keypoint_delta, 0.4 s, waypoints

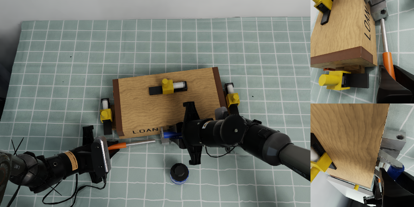R 26 775 234, -53 82 22, 12 33 -94, 16. L -135 829 217, 63 63 45, 11 49 -86, 14. Camera 849, -3 93 38, 100 3 0

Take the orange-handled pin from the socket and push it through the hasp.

R498502500499494514502504488 L502499501501491511504505487
